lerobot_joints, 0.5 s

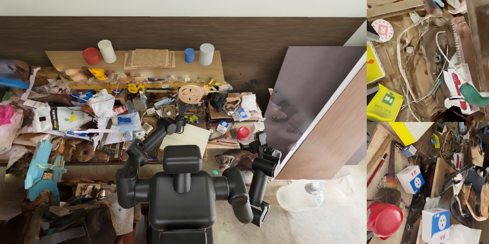R joints 22 -19 -41 -132 2 54 66, 357 -431 161, 74 33 -58, 39 -92 -2, 107. L joints -45 8 -55 -68 61 41 35, 601 -32 37, 67 -23 -71, -33 -95 0, 61. Camera -149 12 1321, 49 -3 -87, -2 -100 2
{"right_j1.pos": 21.8, "right_j2.pos": -19.3, "right_j3.pos": -41.2, "right_j4.pos": -131.7, "right_j5.pos": 2.3, "right_j6.pos": 54.2, "right_j7.pos": 65.5, "right_grip.pos": 100, "left_j1.pos": -44.9, "left_j2.pos": 8.3, "left_j3.pos": -55.0, "left_j4.pos": -68.3, "left_j5.pos": 61.4, "left_j6.pos": 41.3, "left_j7.pos": 34.6, "left_grip.pos": 57}

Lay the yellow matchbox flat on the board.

{"right_j1.pos": 21.8, "right_j2.pos": -19.3, "right_j3.pos": -41.2, "right_j4.pos": -131.7, "right_j5.pos": 2.3, "right_j6.pos": 54.2, "right_j7.pos": 65.5, "right_grip.pos": 100, "left_j1.pos": -45.1, "left_j2.pos": 12.9, "left_j3.pos": -56.5, "left_j4.pos": -76.2, "left_j5.pos": 66.6, "left_j6.pos": 40.4, "left_j7.pos": 38.7, "left_grip.pos": 52}
